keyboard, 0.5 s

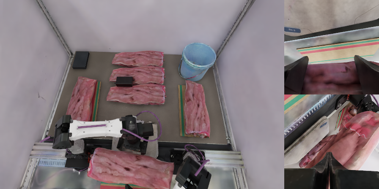R -72 831 -52, -62 58 53, -70 -72 -4, 0. L -51 837 112, 3 99 -13, 98 -5 -19, 91. Camera 968, 0 88 47, 100 0 0

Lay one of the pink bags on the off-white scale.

R> d3 f13 w79 i4 e8 l4 L> d12 f18 w71 i4 e6 l2
